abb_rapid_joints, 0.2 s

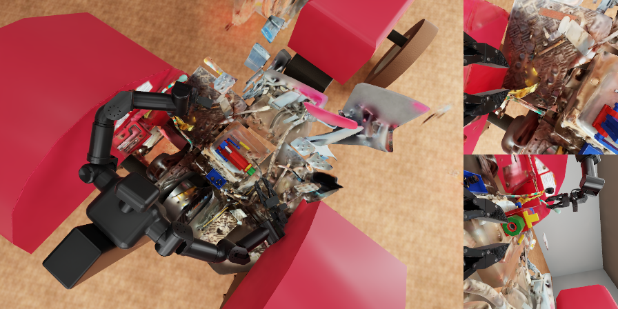R joints -27 -54 30 -48 -62 -10 86, 479 -370 179, 38 92 -9, 88 -40 -25, 40. L joints 59 159 58 -80 53 71 -64, 513 199 262, -10 11 -99, -91 -41 5, 42. Camera 324 -289 1586, 12 10 -99, 66 -76 0
T_ROB_R: MoveAbsJ [-27.1,-53.7,29.6,-48.4,-62.2,-9.8,86.4], vmax, fine, tool0;
T_ROB_R: g_MoveTo 39.5;
T_ROB_L: MoveAbsJ [58.9,159.0,57.8,-80.2,53.0,71.0,-63.8], vmax, fine, tool0;
T_ROB_L: g_MoveTo 42.4;

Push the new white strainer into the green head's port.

Stop;
